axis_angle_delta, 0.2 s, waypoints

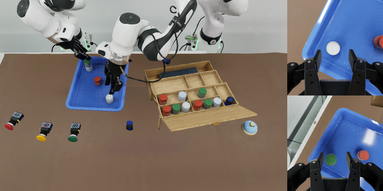R 266 -270 117, -21 46 -86, 92 40 -1, 52. L 449 -151 91, 15 -30 -94, -92 -40 -2, 53. Camera 1050 -25 873, -58 2 -81, 2 100 1

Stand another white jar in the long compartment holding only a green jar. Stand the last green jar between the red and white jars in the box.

right position: -1.0 -0.9 0.2; rotation: -0.55 -0.68 0.48 0.7; gripper: 5.3
left position: 0.9 -0.6 -0.6; rotation: -0.57 0.64 0.51 0.8; gripper: 5.3
